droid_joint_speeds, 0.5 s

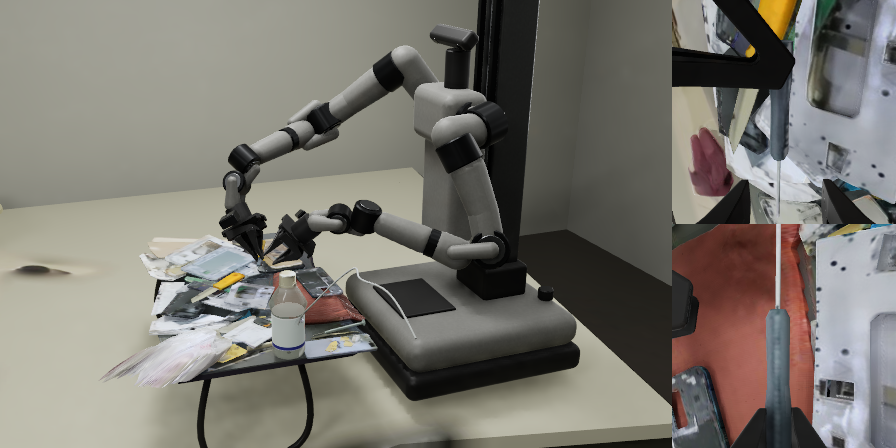R joints -48 21 -46 -72 20 52 -69, 488 -20 115, -23 62 -75, 81 -30 -50, 9. L joints 12 31 -22 -138 -71 8 -59, 471 38 135, 64 -38 -66, -63 24 -74, 28. Camera 921 1696 840, -32 -88 -34, -94 35 0

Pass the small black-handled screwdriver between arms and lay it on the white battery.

[0.00, 0.00, 0.00, 0.00, 0.00, 0.00, 0.00, 1.00, -0.03, -0.10, -0.07, 0.12, -0.05, 0.03, 0.04, 0.69]
